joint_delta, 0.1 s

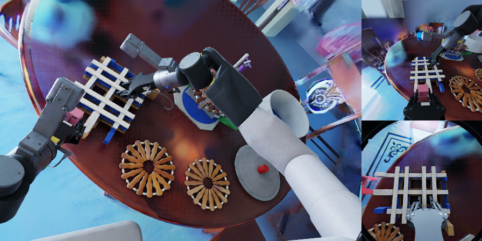R joints 53 26 -63 -68 29 49 32, 552 -53 60, 28 41 -87, 83 -56 1, 29. L joints 6 43 26 -118 -35 31 1, 424 106 113, 69 -49 -54, -58 -82 1, 31. Camera 136 197 697, 38 -51 -77, -22 -86 46

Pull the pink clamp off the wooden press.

R501518506470505515504501 L435488501559495507462469
